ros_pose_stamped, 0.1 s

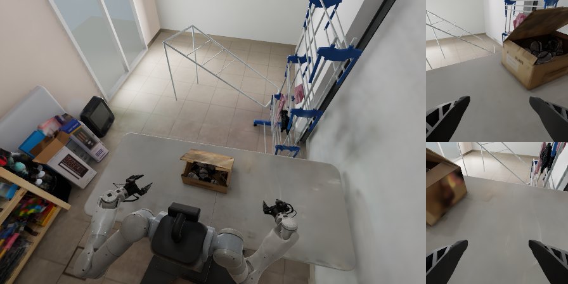R 352 -412 172, 74 30 -60, 37 -93 -1, 82. L 299 386 191, 81 -40 -44, -45 -89 -2, 82. Camera -139 -166 1412, 56 14 -82, 24 -97 0
right_pose: {position: {x: 0.3521, y: -0.4123, z: 0.1724}, orientation: {x: -0.879, y: -0.164, z: -0.439, w: 0.090}}
right_gripper: {position: 0.0824}
left_pose: {position: {x: 0.2989, y: 0.3858, z: 0.1907}, orientation: {x: 0.823, y: -0.203, z: 0.518, w: 0.116}}
left_gripper: {position: 0.0824}

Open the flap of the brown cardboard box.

left_pose: {position: {x: 0.3031, y: 0.3706, z: 0.1933}, orientation: {x: 0.816, y: -0.201, z: 0.528, w: 0.119}}
